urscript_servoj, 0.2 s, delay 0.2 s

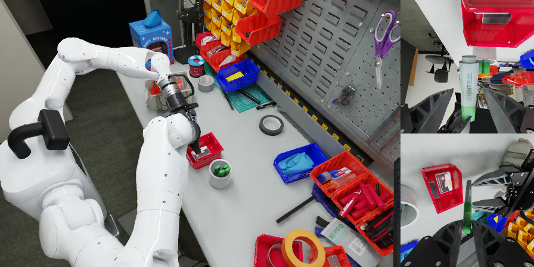R joints 54 -29 -30 -122 7 -13 53, 438 -72 226, 53 42 -74, 12 82 56, 11. L joints -21 -46 30 -82 94 3 62, 441 -33 184, -13 -91 -40, 99 -13 -3, 43. Camera 156 -545 902, 34 53 -78, 83 -56 -1
servoj([0.9440, -0.5126, -0.5199, -2.1215, 0.1266, -0.2273, 0.9182]) # right
rq_move(219) # right
servoj([-0.3596, -0.8045, 0.5301, -1.4331, 1.6345, 0.0502, 1.0778]) # left
rq_move(112) # left

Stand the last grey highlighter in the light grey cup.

servoj([0.9877, -0.4933, -0.5223, -2.0569, 0.1252, -0.3528, 1.0280]) # right
rq_move(255) # right
servoj([-0.3837, -0.7599, 0.5339, -1.3970, 1.6410, 0.0416, 1.1606]) # left
rq_move(104) # left
